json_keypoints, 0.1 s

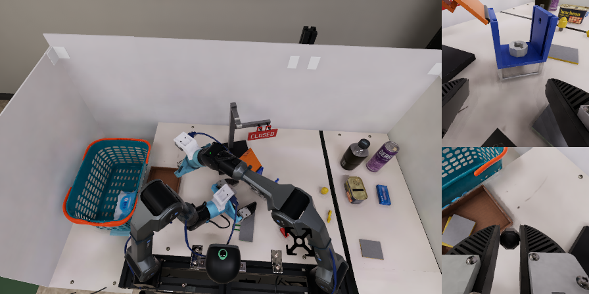R 353 193 139, 38 49 -79, 78 -62 -1, 23. L 277 -31 40, 57 -75 -34, -80 -60 0, 96. Camera -142 44 952, 57 2 -82, 6 -100 1
{"right": {"points": [307.9, 134.6, 232.9, 335.9, 206.9, 138.8, 369.9, 180.0, 138.2]}, "left": {"points": [208.8, 58.9, 80.7, 230.6, -66.2, 40.2, 323.3, 3.9, 40.2]}}

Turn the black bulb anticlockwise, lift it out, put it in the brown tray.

{"right": {"points": [304.1, 162.4, 209.2, 343.7, 229.4, 117.3, 359.5, 217.1, 117.3]}, "left": {"points": [208.8, 58.9, 80.8, 230.5, -66.4, 40.2, 323.4, 4.0, 40.2]}}
